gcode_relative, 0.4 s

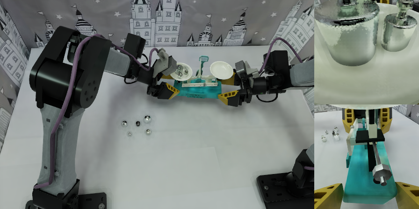R 313 -166 67, 18 94 -28, 98 -19 -1, 56. L 341 -20 67, -19 -93 -33, -98 19 4, 56. Camera -79 124 653, 51 -11 -85, -11 -99 6

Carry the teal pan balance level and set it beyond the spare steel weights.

T1 G91 G1 X5.9 Y47.2 Z0.2 A-0.1 B0.7 C2.3 S42.8
T2 G91 G1 X-0.1 Y48.1 Z0.7 A0.1 B0.2 C2.6 S43.3
